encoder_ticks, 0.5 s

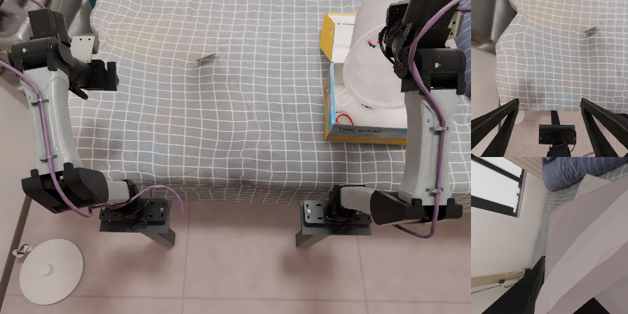R joints 2 69 101 -55 17 78, 322 -348 991, 88 -26 -39, -45 -22 -87, 10. L joints 14 74 91 -80 6 11, 270 357 827, 46 1 -89, 2 -100 0, 90. Camera -212 -4 1470, 39 1 -92, 1 -100 0
2070,2838,3195,1420,2240,2930,10,2205,2888,3080,1137,2115,2175,90

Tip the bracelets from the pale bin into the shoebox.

1941,2732,2888,1827,2141,2963,0,2205,2888,3080,1137,2115,2175,90
